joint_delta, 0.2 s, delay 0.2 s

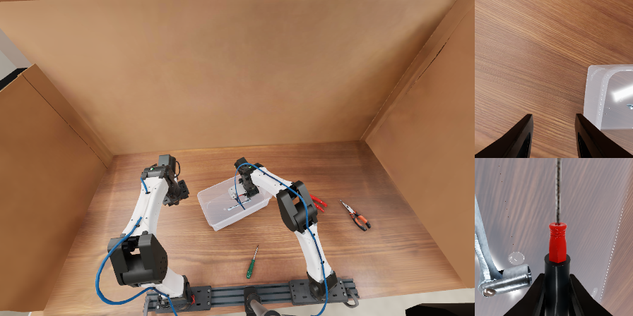R joints 29 132 102 -49 1 -85, 430 -20 21, 18 8 -98, 90 38 20, 18. L joints 3 95 84 -69 -1 -21, 336 271 169, 17 1 -99, 41 -91 6, 36. Camera -48 27 900, 63 -1 -78, -5 -100 -3

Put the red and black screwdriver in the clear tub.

R500502509495499501482 L500500500500500500501
